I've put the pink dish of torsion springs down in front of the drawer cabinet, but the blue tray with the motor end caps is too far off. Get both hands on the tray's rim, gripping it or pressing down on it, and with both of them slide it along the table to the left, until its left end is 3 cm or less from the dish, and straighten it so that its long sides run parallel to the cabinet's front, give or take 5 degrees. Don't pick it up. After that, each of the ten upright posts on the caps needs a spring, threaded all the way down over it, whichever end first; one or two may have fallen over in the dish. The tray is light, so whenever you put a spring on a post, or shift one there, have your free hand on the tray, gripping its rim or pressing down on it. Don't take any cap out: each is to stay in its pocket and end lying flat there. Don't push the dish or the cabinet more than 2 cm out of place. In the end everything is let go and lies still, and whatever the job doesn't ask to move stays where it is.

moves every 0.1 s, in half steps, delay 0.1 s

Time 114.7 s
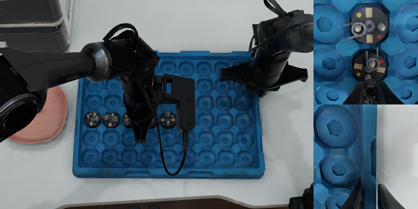C566 R550738362499600500600501499012 L493734347500600500499500400010

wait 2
L500504500
L500508502
L500512502
L500512500
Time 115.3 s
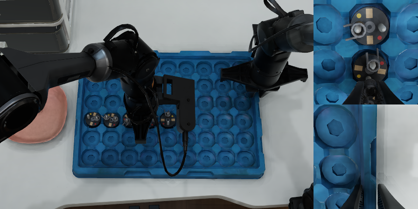C566 R550738362499600500600501499012 L493735347500600500499500400010

L498508500500500500509
L498504502500500500509
L500502502500500500506
hold
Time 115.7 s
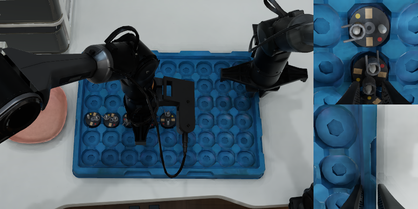C566 R550738362499600500600501499012 L493736347500600500499500400018

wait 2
L500484502
L500470502
L476460504500506500500
L453450509502512500500
L431458509502520500500
L415472508500524502500
